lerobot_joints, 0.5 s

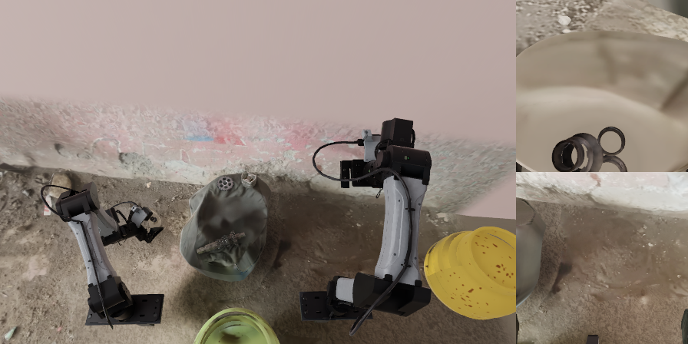R joints -12 77 97 -85 -6 -11, 270 -350 554, 43 1 -90, 0 -100 -1, 98. L joints 26 164 63 36 49 57, 377 354 26, 57 -56 -60, -68 -73 4, 98. Camera -149 -49 1232, 54 -3 -84, -2 -100 3
{"right_j1.pos": -12.2, "right_j2.pos": 76.8, "right_j3.pos": 97.1, "right_j4.pos": -85.0, "right_j5.pos": -5.8, "right_j6.pos": -10.5, "right_grip.pos": 100, "left_j1.pos": 26.1, "left_j2.pos": 164.3, "left_j3.pos": 62.5, "left_j4.pos": 35.6, "left_j5.pos": 49.3, "left_j6.pos": 57.1, "left_grip.pos": 100}

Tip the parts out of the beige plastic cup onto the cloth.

{"right_j1.pos": -12.2, "right_j2.pos": 76.8, "right_j3.pos": 97.1, "right_j4.pos": -85.0, "right_j5.pos": -5.8, "right_j6.pos": -10.5, "right_grip.pos": 100, "left_j1.pos": 25.4, "left_j2.pos": 164.5, "left_j3.pos": 62.4, "left_j4.pos": 38.8, "left_j5.pos": 49.4, "left_j6.pos": 55.4, "left_grip.pos": 86}
